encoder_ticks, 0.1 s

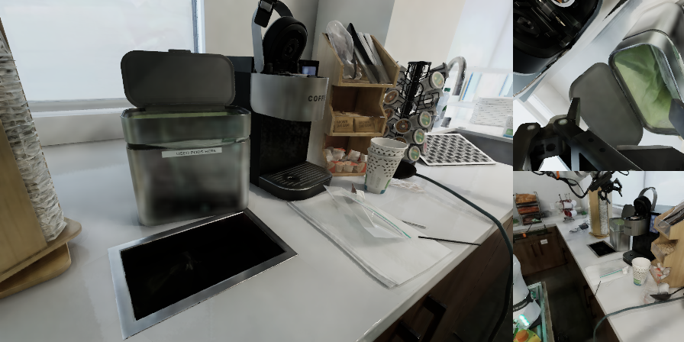R joints 25 1 -4 -102 -21 134 -18, 669 202 390, 58 -4 -82, -60 66 -46, 85. Camera 276 489 319, 74 -53 -41, -57 -82 5
2332,2057,2001,887,1810,3573,1846,85

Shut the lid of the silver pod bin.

2335,2165,2006,987,1776,3598,1773,85
